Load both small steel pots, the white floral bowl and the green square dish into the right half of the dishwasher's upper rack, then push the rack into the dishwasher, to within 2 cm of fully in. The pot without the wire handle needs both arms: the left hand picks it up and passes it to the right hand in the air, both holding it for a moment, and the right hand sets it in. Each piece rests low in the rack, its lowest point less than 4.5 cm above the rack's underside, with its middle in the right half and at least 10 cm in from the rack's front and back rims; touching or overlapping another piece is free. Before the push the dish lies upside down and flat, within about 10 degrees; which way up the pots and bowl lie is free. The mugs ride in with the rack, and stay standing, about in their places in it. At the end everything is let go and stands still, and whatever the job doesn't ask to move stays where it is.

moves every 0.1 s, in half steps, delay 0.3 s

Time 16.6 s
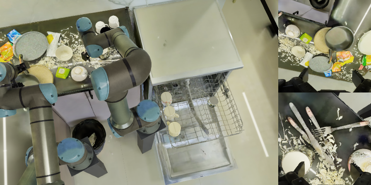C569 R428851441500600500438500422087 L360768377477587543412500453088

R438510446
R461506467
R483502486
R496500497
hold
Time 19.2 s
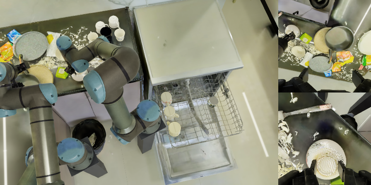C569 R406861424500600500438500422045 L360768377477587543412500453088

R505452484499500498460
R522420474499500498460
R535406472500500500470
R561404470501500502485
R576416471500500500495
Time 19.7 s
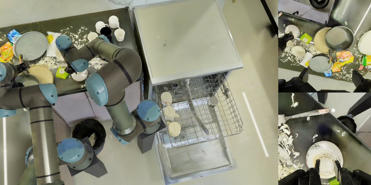C569 R407856422500600499438500422023 L360768377477587543412500453088

R573434475
R560444480
R534470490
R516486496
hold
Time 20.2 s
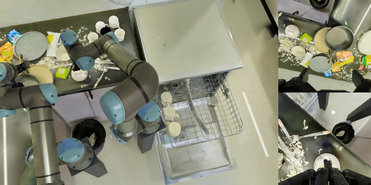C569 R421838416500600499438500422000 L360768377477587543412500453088

hold
hold
R497506502500508500514
R491510505500518500500
R484518509500530500507
R481520511500536500495
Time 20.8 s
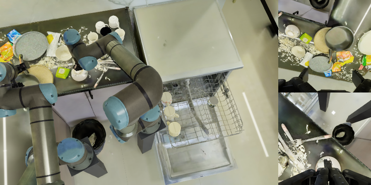C569 R424835415500600500438500422001 L360768377477587543412500453088

R478522514500542500500
R478522514500542500505
R478524514500542500511
R477522513500542500511
R484514509500528500506
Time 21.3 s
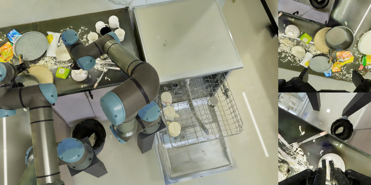C569 R420839417500600499420500440008 L360768377477587543412500453088

R484514509500528500505
R483518510501530502505
R477522513501540502510
R479520512500538500506
R486514508500528500506
